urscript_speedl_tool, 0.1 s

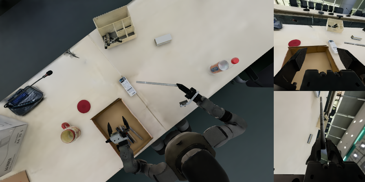R 229 744 72, -73 29 62, -36 -93 1, 12. L -113 735 -125, -36 33 87, 90 -13 43, 82. Camera 901, 0 100 5, 100 0 0

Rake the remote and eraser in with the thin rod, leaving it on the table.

speedl(in_tool([-0.231, -0.009, 0.150, 0.05, -0.67, -0.10]), a=5) # right
rq_move(255) # right
speedl(in_tool([0.000, 0.000, 0.000, 0.00, 0.00, 0.00]), a=5) # left
rq_move(1) # left
